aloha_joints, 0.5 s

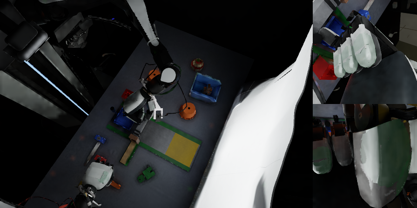R joints -43 -68 100 -89 81 -15, 360 -225 17, -50 -3 -87, 6 -100 0, 21, tips 34 95 72, 35 49 76, 22 75 8, 38 73 -4, 53 71 -16. L joints 12 -78 90 118 -87 29, 412 66 109, 14 0 -99, -72 -69 -10, 15, tips 28 -93 77, 26 -51 79, 19 -74 16, 35 -73 4, 52 -73 -8. Camera 571 -108 850, -18 32 -93, 87 49 0
[0.205, -1.355, 1.577, 2.057, -1.515, 0.512, 0.16, 0.028, -0.093, 0.077, 0.026, -0.051, 0.079, 0.019, -0.074, 0.016, 0.035, -0.073, 0.004, 0.052, -0.073, -0.008, -0.744, -1.192, 1.749, -1.555, 1.412, -0.260, 0.22, 0.034, 0.095, 0.072, 0.035, 0.049, 0.076, 0.022, 0.075, 0.008, 0.038, 0.073, -0.004, 0.053, 0.071, -0.016]

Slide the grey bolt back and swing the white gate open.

[0.241, -1.204, 1.355, 1.994, -1.082, 0.338, 0.05, 0.028, -0.093, 0.077, 0.026, -0.050, 0.079, 0.019, -0.074, 0.016, 0.036, -0.073, 0.004, 0.052, -0.073, -0.008, -0.744, -1.192, 1.749, -1.555, 1.412, -0.260, 0.29, 0.034, 0.094, 0.071, 0.035, 0.050, 0.076, 0.022, 0.075, 0.008, 0.038, 0.073, -0.004, 0.053, 0.071, -0.016]
